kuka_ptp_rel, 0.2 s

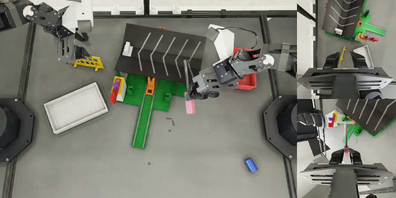R joints -19 -16 40 32 38 31, 52 -113 174, -14 62 -77, 28 -72 -63, 16. L joints 42 -11 30 -18 52 46, 203 174 157, 5 -41 -91, -100 -9 -1, 39. Camera -146 -1 780, 30 0 -95, -1 -100 0

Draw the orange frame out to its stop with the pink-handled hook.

R: PTP_REL {A1 -4.39, A2 0.92, A3 -0.13, A4 7.58, A5 -1.31, A6 -12.20}
R: GRIP(0.0)
L: PTP_REL {A1 -3.71, A2 -0.94, A3 0.77, A4 2.26, A5 -4.02, A6 -9.18}
L: GRIP(40.3)
